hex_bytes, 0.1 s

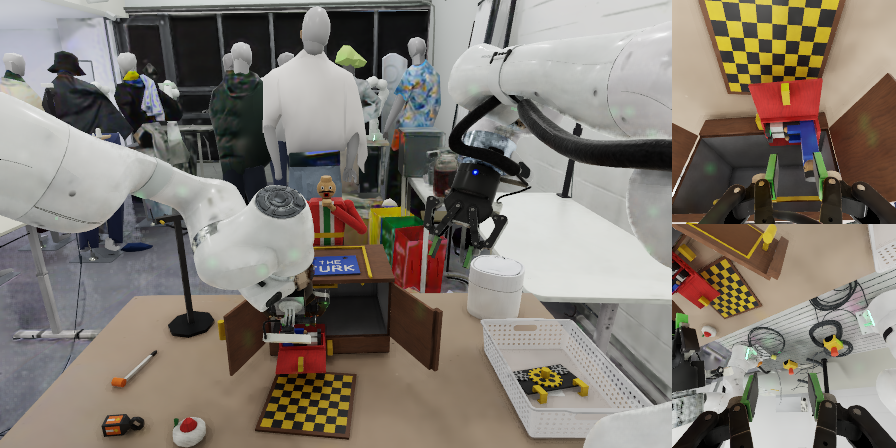R 194 299 678, -35 87 -35, 84 13 -52, 55. L -86 461 747, -2 86 50, -100 -1 -3, 37. Camera 623, 0 33 94, 100 1 0

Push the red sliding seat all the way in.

80080080080080080055A84A7BD8187F87DB7EDFF0
